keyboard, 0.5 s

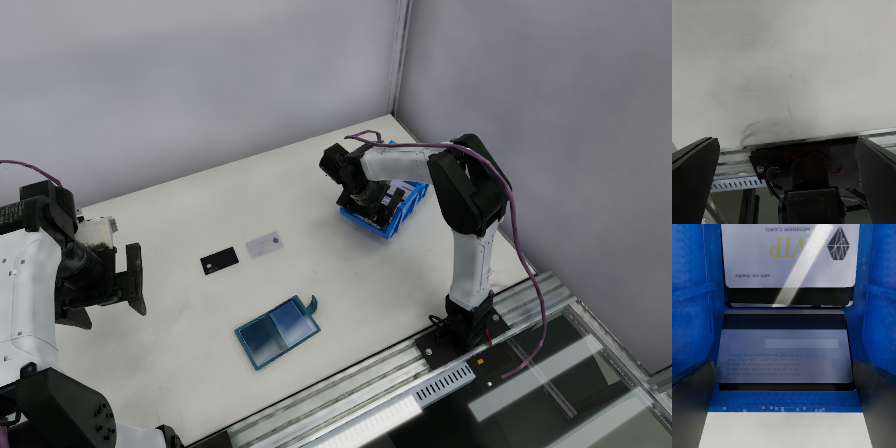R 82 759 624, 31 84 44, 82 0 -57, 88. L -381 615 290, -4 99 16, 96 -1 27, 87. Camera 815, 0 79 62, 100 0 0

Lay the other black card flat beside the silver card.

-
